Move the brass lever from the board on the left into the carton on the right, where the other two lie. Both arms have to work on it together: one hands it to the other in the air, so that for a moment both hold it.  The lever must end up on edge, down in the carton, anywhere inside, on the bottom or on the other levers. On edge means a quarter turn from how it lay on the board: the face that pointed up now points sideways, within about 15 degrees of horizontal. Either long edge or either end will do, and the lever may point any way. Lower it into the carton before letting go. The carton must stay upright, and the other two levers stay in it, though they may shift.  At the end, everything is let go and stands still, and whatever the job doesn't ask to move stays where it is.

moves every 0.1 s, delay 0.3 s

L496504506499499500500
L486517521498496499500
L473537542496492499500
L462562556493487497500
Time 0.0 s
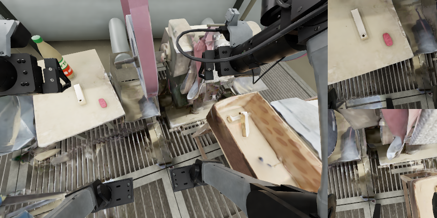C564 R545566312491589545598500519098 L436566292492589545598499519098

L455585558490483496500
L454599552489481496500
L457604540490480497500
L464599527491481498500
L472584513492483498500
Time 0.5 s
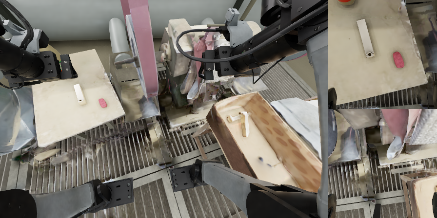C564 R545566312491589545598500519098 L419596319488592538594498534098

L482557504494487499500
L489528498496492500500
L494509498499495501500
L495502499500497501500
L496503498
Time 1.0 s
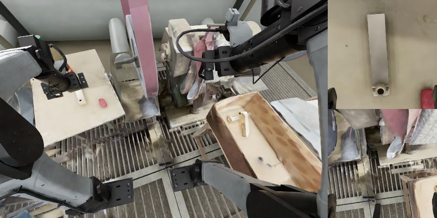C564 R545566312491589545598500519098 L411623325485595528587500548098

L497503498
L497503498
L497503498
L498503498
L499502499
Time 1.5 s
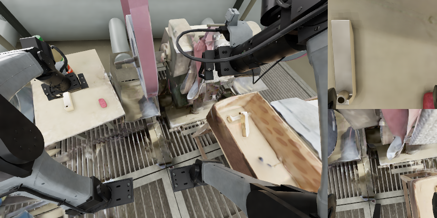C564 R545566312491589545598500519098 L411623325483595528586500550098

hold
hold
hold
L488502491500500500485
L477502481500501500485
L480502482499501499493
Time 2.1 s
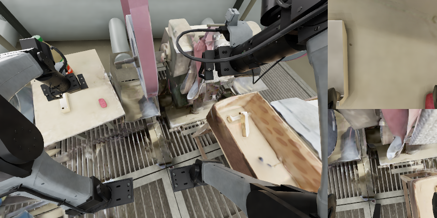C564 R545566312491589545598500519098 L410623324483595528586501551098

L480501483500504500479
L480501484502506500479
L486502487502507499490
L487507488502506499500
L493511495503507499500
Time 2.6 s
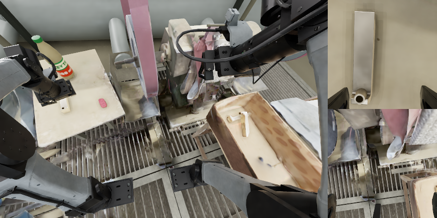C564 R545566312491589545598500519098 L399628315482595524584502554063

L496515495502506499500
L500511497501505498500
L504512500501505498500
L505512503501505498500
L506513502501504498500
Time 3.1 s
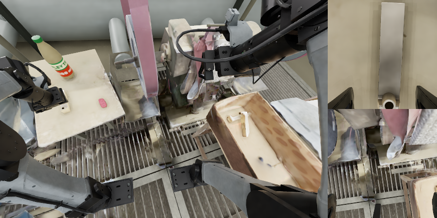C564 R545566312491589545598500519098 L394632311481595526585503553063

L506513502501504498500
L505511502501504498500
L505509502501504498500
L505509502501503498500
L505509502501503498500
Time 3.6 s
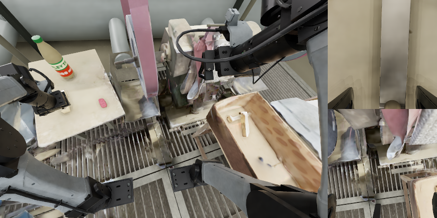C564 R545566312491589545598500519098 L394637311481595526586503552063

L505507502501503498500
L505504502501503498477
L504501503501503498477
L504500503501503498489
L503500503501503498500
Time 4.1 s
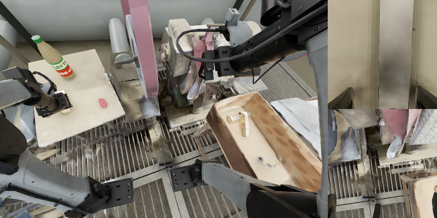C564 R545566312491589545598500519098 L394640311481595526586503551050

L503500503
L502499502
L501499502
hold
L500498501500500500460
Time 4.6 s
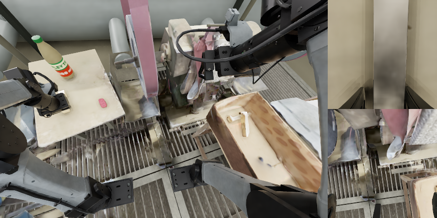C564 R545566312491589545598500519098 L395640311484595527587501550040

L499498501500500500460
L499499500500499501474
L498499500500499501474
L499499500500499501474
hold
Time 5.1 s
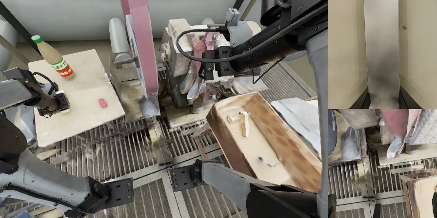C564 R545566312491589545598500519098 L395640312485595528587500549027

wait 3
R494501495 L505488498
R488503491500500502500 L510476496
R484503487499501504496 L519466492
R483501486500502506495 L525457492
R484500487500502507500 L526452498505501503490
R483501487499502509495 L530453499508503502490
R482501488499502511495 L533458497509504500490
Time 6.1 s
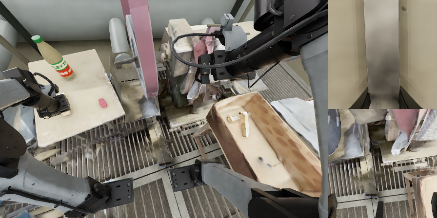C564 R542568309489589544598503519094 L400637306487597522587500550027

R481501487498502512500 L538463492508505498490
R480501487498501512494 L543469493509508495490
R479501487498501513495 L546473494511510492490
R479501487498501513500 L546476495512511490490
R479500487498501513494 L548479494513513489490
